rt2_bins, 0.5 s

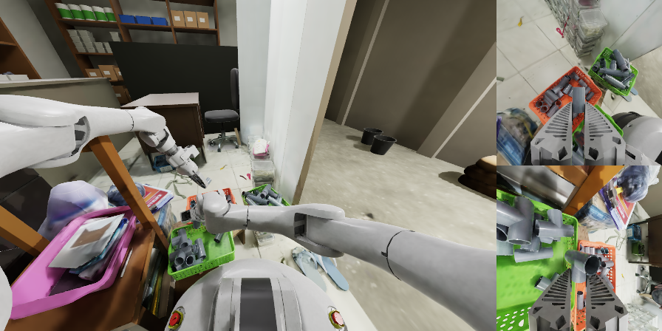R 507 251 140, 45 33 -83, 78 31 55, 35. L 629 262 257, 18 -35 -92, -44 -86 24, 28. Base. Camera 39 23 759, 84 0 -54, 0 -100 0

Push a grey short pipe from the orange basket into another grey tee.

0 120 129 131 119 130 121 255 128 128 128 128 128 128 255 128 128 128
